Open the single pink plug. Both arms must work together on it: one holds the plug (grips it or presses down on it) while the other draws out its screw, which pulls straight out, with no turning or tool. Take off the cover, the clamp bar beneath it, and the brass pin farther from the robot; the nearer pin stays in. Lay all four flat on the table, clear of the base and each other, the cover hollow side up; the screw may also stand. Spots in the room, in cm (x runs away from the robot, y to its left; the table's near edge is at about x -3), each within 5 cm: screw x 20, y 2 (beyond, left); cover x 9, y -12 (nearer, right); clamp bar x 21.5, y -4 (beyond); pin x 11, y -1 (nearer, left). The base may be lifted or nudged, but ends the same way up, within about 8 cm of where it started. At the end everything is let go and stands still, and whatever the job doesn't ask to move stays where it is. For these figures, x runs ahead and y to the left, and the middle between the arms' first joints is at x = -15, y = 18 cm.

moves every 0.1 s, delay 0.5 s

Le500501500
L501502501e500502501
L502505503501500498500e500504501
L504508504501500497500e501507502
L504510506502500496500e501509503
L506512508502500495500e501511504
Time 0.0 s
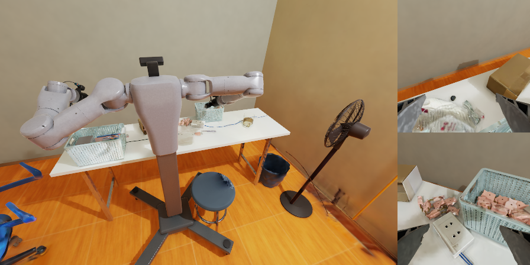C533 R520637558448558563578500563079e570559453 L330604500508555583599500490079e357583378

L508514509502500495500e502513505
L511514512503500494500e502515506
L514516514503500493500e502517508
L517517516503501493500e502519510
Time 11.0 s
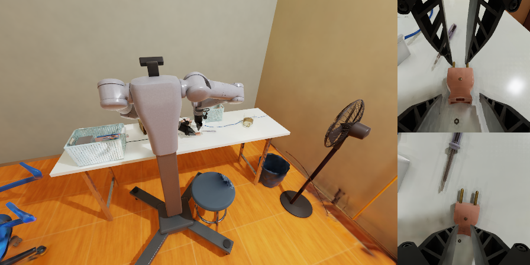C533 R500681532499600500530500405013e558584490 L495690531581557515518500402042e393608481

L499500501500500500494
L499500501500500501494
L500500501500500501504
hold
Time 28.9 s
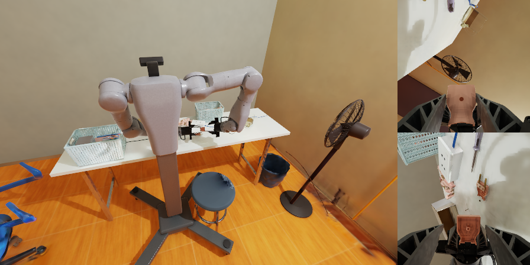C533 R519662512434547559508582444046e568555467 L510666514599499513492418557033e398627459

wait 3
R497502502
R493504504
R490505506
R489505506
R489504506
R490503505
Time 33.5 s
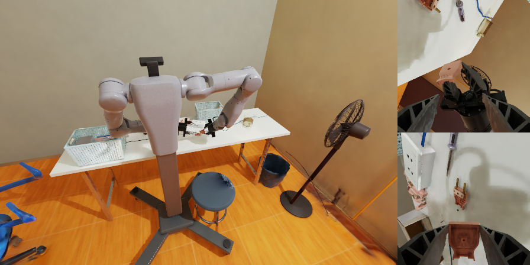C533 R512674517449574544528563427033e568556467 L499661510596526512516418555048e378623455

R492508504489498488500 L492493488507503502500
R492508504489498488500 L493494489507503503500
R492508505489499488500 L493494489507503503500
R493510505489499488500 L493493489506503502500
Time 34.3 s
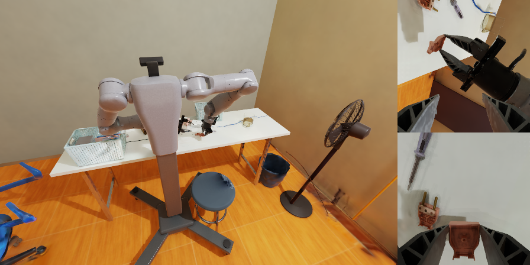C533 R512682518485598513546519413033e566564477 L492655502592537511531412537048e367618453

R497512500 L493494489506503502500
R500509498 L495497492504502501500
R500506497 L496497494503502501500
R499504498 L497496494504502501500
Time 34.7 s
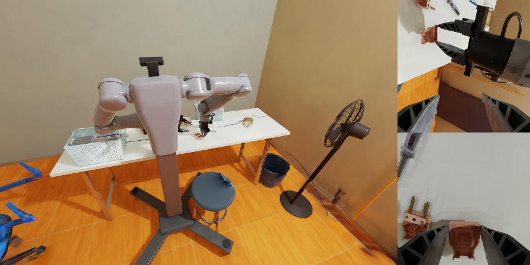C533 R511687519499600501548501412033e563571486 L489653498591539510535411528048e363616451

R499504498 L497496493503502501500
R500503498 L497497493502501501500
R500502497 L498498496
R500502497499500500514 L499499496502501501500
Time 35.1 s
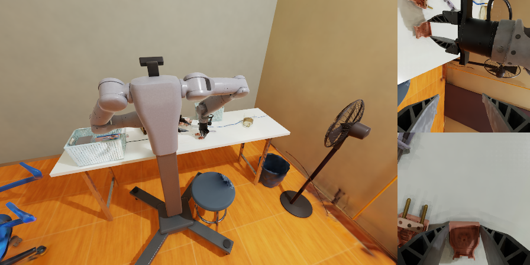C533 R510690520500600501549501413033e561574489 L487651495590541510539410520048e360614450

R500502497499500500512 L498499496502502501500
R500502498499500500507 L497497495502502501500
L498498496
L500499497
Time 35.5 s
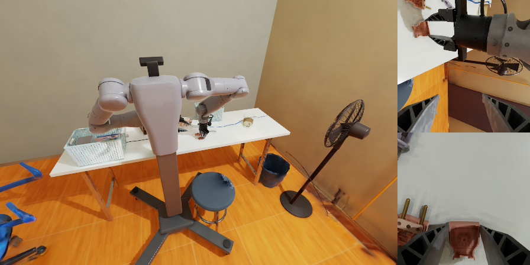C533 R510690520500600501549501413035e561574489 L486650493590542511540410516048e359613449

hold
hold
hold
hold
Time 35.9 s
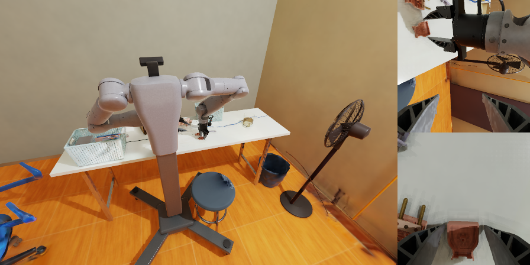C533 R510691519500600500549500413044e561574489 L485649492590543510541410514048e358612449

hold
R500493500
R500486501500501500500
R496482510501505500500
R492482518501509500500
R489488523502511500500
R489493523502511500500
R492498516500509500500
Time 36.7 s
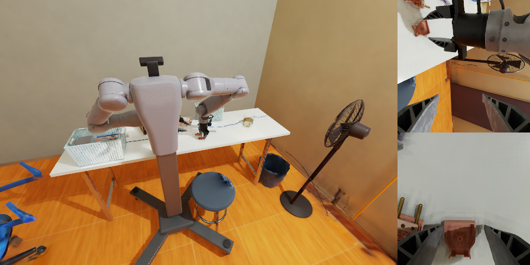C533 R510688519500600499548499412044e561574489 L485649492590543510542410514048e358612449

R494501509499508501500
R496501505500505500500
R497501503500504500500
R497500506500503500500
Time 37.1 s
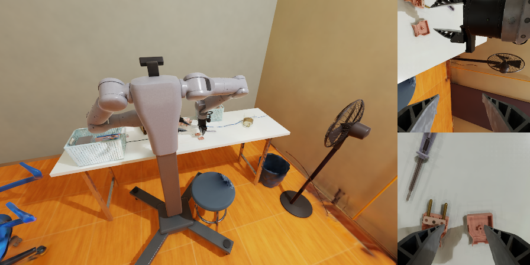C533 R507683527500600501535501407044e560575489 L485649492590543510542410514048e358612449

R497499508500503500500
R497499507500503500500
R497499506500504500500
R497499505500504500500
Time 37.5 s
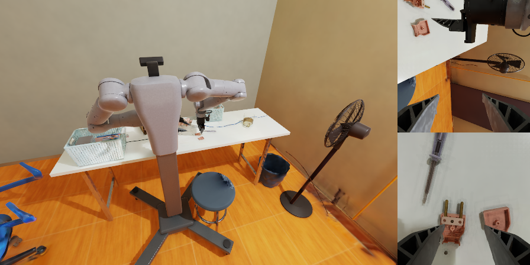C533 R505683529500600500528500404044e559579490 L485649492590543510542410514048e358612449

R497499505501503500500e499511496
R498500504e499511495
R499502500
hold
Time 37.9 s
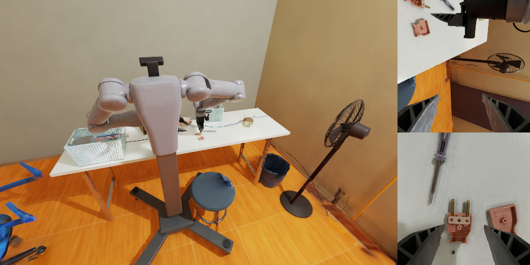C533 R504683532500600499523499403044e558581490 L485649492590543510542410514048e358612449

hold
R500499502
hold
hold
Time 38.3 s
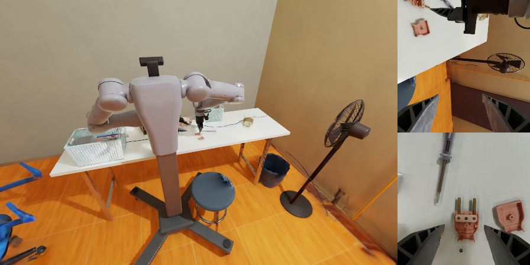C533 R503683533500600500521500402044e558584489 L485649492590543510542410514048e358612449

hold
hold
R500504500
R500508500
R501507499
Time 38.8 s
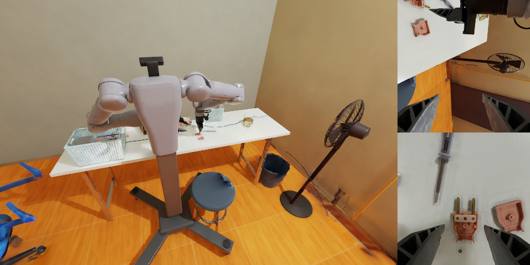C533 R503683533500600500520500402044e558585489 L485649492590543510542410514048e358612449

R501507498
R500507499e499512493
R500507499e499514491
R499508495
R500506496
R500505499
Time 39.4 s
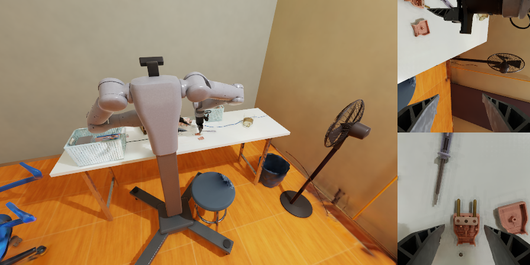C533 R503685533500600501520500402044e558586489 L485649492590543510542410514048e358612449

R500505500e498510494
R500503500e499509494
R499503497
R500501498
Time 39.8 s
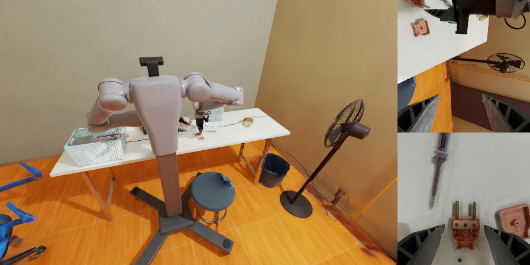C533 R503688533500600500520500402044e557590487 L485649492590543510542410513048e358612449

hold
hold
R500500500500500500460
R500500500500500500460
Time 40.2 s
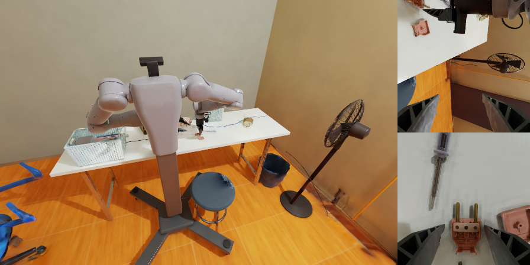C533 R503689533500600500520500402044e557592486 L485649492590543510542410514048e358612449

R500500500500500500471
R500500500500500500474
R500500500500500500474
R500500500500500500474
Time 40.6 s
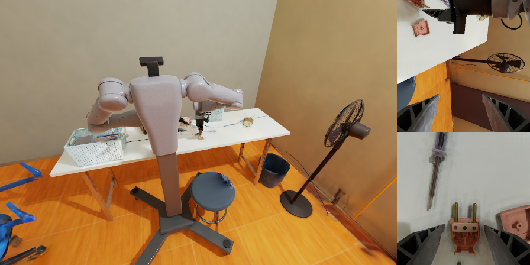C533 R503689533500600500520500402028e557592486 L485649492590543510542410513048e358612449

R500496500
R500492500
R500490500
R500489501
R500493501e501503495
R500497501e500505495
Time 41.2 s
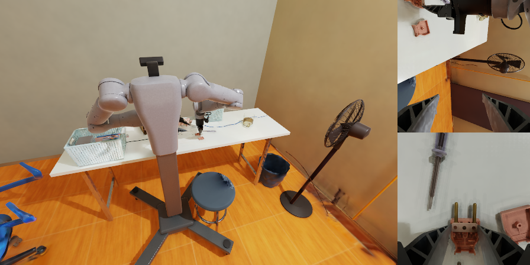C533 R503688533500600500520500402028e557591486 L485649492590543510542410513048e358612449

R498501497
R498501498
hold
hold
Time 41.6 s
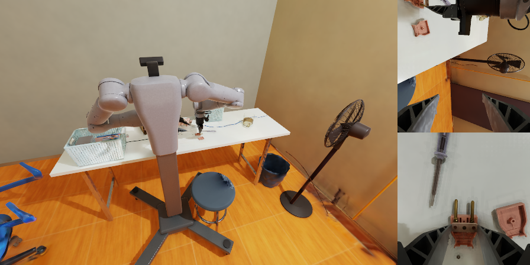C533 R504684534501600501520501402028e558590485 L485649492590543510542410513048e358612449

hold
R490500505500499500490
R480500510500498500490
R469500514500497501490
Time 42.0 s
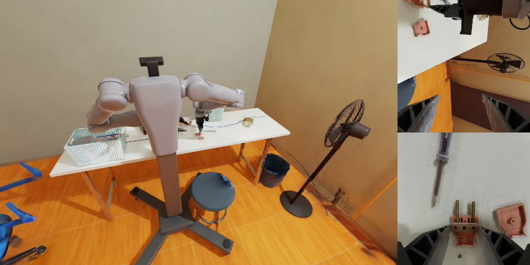C533 R503685533500600500520500402028e557591484 L485649492590543510542410513048e358612449

R465500517500497501490
R471500514
R472500514500498501490
R473501513500497501490
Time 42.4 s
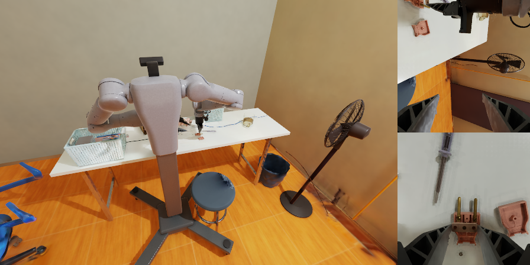C533 R500685534501600500522500402028e555594486 L485649492590543510542410513048e358612449

R472500513501497501490
R484500507
R487502506e491498512
R489505506500499500490e491497513
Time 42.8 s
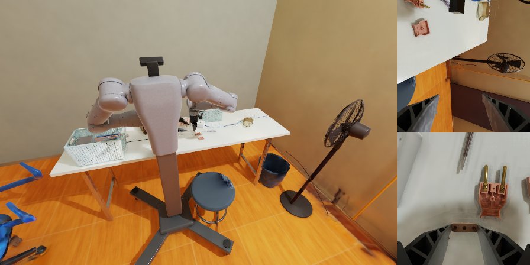C533 R489685539501600499525499403028e547601491 L485649492590543510542410513048e358612449

R489503509
R490502507
R494505503
R497507501
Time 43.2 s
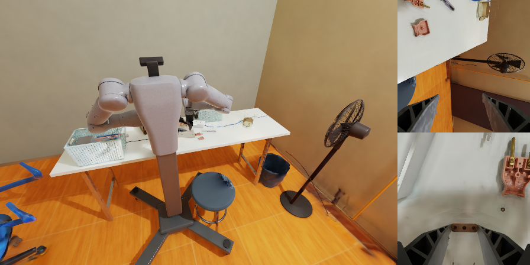C533 R481686542500600500528500404028e542604496 L485649492590543510542410513048e358612449

R499507501
R499507500e498497505
R500505500e499496505
R502504502
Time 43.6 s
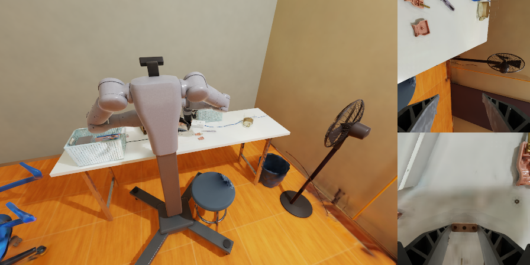C533 R477687545499600500529500404028e539604499 L485649492590543510542410513048e358612449

R502505502
R501504500
R501502499499499500514
R501502500499499500512
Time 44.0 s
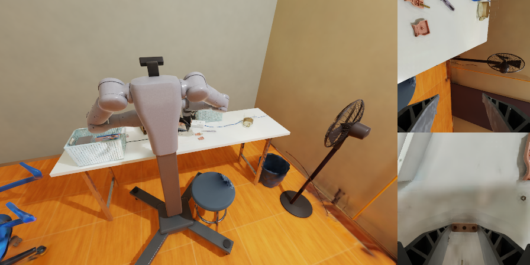C533 R476689544499600500530500405028e538604499 L485649492590543510542410513048e358612449

R501501500500500499509
hold
hold
hold
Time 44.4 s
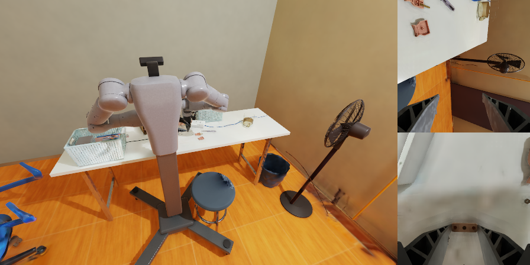C533 R477690545499600500530500405028e537604500 L485649492590543510542410513048e358612449

hold
hold
hold
hold
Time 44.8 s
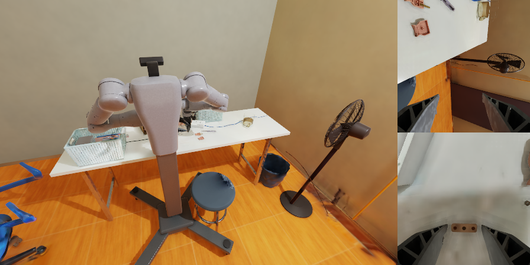C533 R477691545500600500530500405038e537604500 L485649492590543510542410513048e358612449

R500495500
R501489499
R508486499
R515486498500502500500
R526491494500503500476
R534496490500503500476
R539498488500503499486
R538499489500503499500
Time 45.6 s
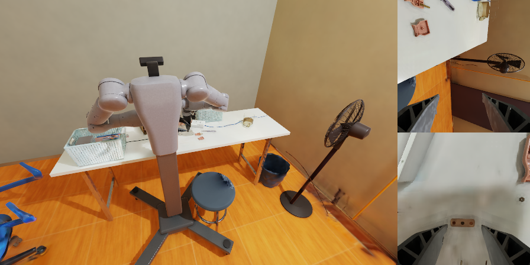C533 R478687544500600500530500405038e540602499 L485649492590543510542410513048e358612449

R527500492
R523500493500502499500
R520499493
R521499494500502500500e511496485
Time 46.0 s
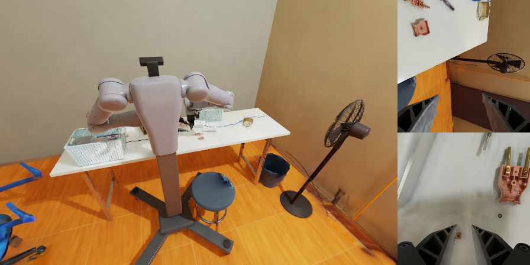C533 R488684541499600500527500404015e547597496 L485649492590543510542410513048e358612449

R518499495e508499486
R512502494
R509501495
R508500498500501500500
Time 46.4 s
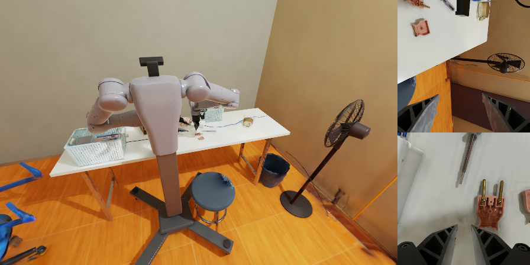C533 R497684538500600500525500403014e553593491 L485649492590543510542410513048e358612449

R509499498
R508500498e502503492
R507500498e502505491
R505502495
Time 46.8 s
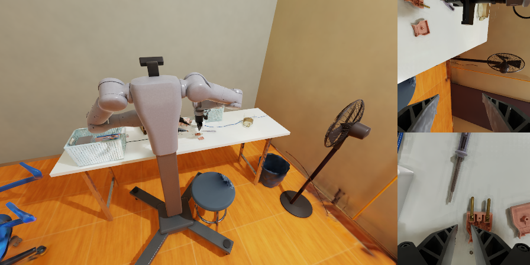C533 R502684537500600500523500403014e556592487 L485649492590543510542410513048e358612449

R505501496499501500500
R505500499
R503499500
R502500500e500503496
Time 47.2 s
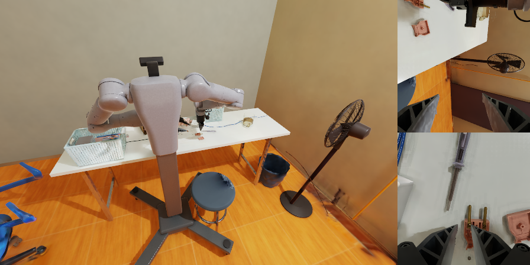C533 R505684537500600501522501403014e557591485 L485649492590543510542410513048e358612449

Re500504497
hold
hold
hold
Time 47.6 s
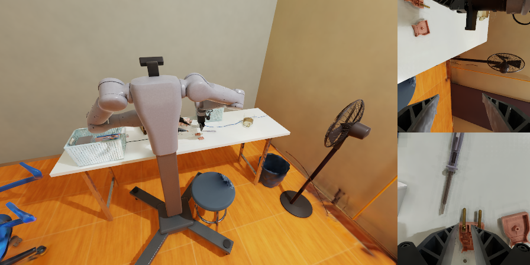C533 R506684536500600500522500402014e558591484 L485649492590543510542410513048e358612449

hold
hold
hold
R501504500
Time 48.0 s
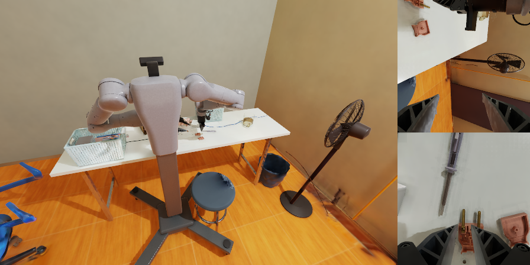C533 R506684536500600500522500402014e558592483 L485649492590543510542410513048e358612449

R501507501500501500500
R501509501
R500510500500502500500
R500509499e496512495
R500506499e497511495
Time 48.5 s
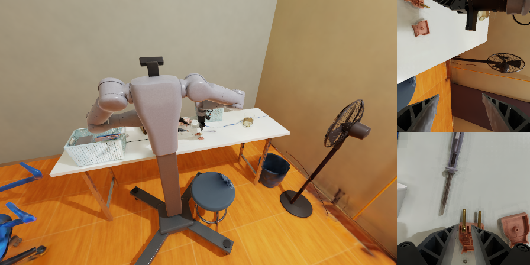C533 R507684536500600500522500402014e558592483 L485649492590543510542410513048e358612449

R499505498
R500506499
R500506500
R500504499
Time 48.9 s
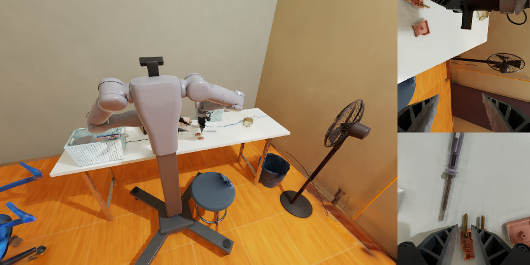C533 R507687537500600501520501402014e557595482 L485649492590543510542410513048e358612449

R499504499
R499504499
R499503499
Re498505497
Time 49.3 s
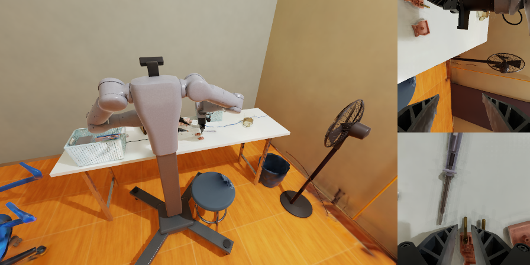C533 R507689537500600500519500402014e556597481 L485649492590543510542410513048e358612449

Re498505497
hold
hold
hold
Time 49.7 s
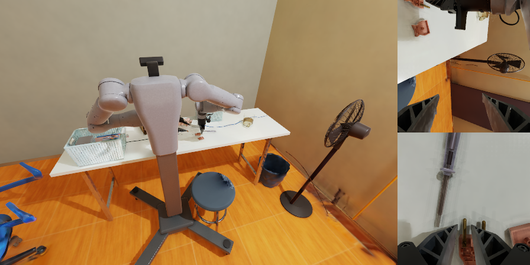C533 R507690536500600500519500402014e556598481 L485649492590543510542410513048e358612449

R501500501500501500486
R501500501500501500486
hold
hold
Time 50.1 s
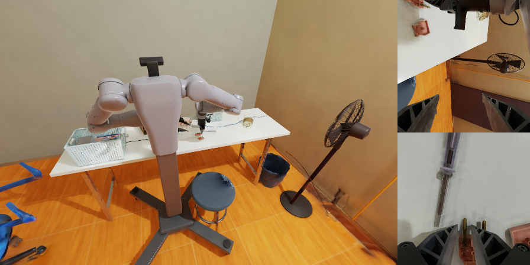C533 R507691536500600500519500402014e555598481 L485649492590543510542410513048e358612449

hold
hold
R500497500
R500493500
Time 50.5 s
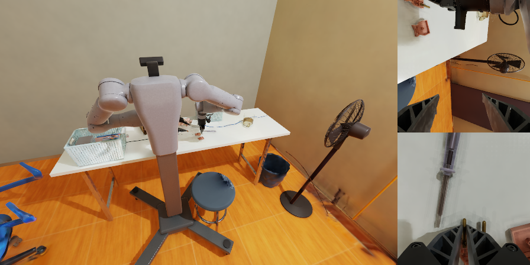C533 R507691536500600500519500402003e555598480 L485649492590543510542410513048e358612449

R499489500
R500487500
R500488500
R500489500
R500494500
R500498500
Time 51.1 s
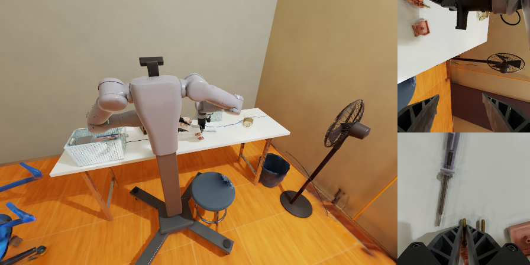C533 R507688536500600500518500402003e556598481 L485649492590543510542410513048e358612449

hold
hold
R488499493500495498499
R477499486501490497499
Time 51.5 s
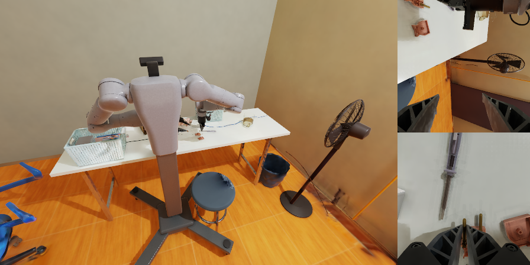C533 R507685536500600500518500402003e557596481 L485649492590543510542410513048e358612449

R466499482502487497499
R466499482502487497499
R466498483501488498499
R467498483501488497499e488506516
R466499483502488497499e486505519
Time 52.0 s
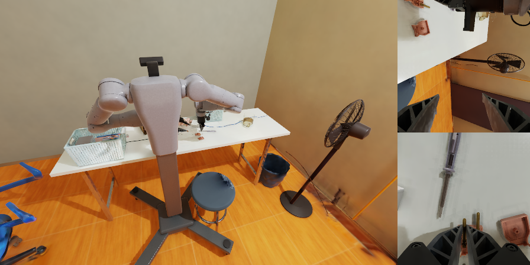C533 R504685534503600501525500403003e556597482 L485649492590543510542410513048e358612449

R469498487502488497499
R479498492501493499499
R483501493501495499499
R486504493502494498499
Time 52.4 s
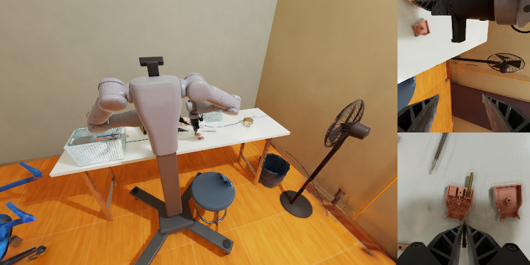C533 R492685526509600503541500409003e552601485 L485649492590543510542410513048e358612449

R483504492501494499499e490501513
R487503494500496500499e492497513
R493504501
R497506501
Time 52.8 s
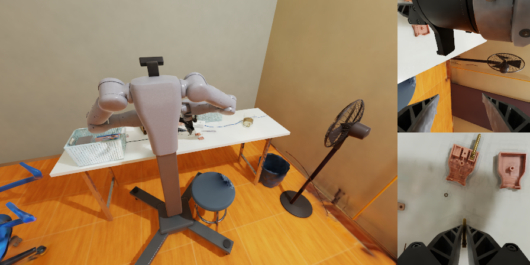C533 R484685521512599507551500414003e547603490 L485649492590543510542410513048e358612449

R499507500
R499507499
R499506499e497498506
R499506499e498497507
